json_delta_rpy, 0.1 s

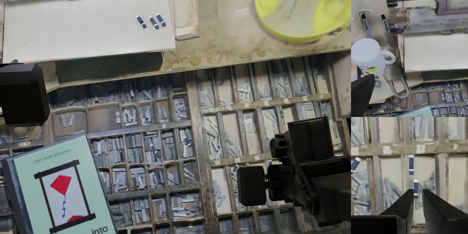R 283 -188 -79, 32 8 -95, 4 -100 -7, 8. L 349 224 277, 76 -2 -65, -1 -100 2, 86. Camera 98 12 797, 33 -2 -94, -5 -100 0

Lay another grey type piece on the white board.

{"right": {"position": {"x": 1.2, "y": 0.2, "z": 1.4}, "rotation": {"roll": 0.0, "pitch": -0.2, "yaw": 0.0}, "grip": 0.12}}
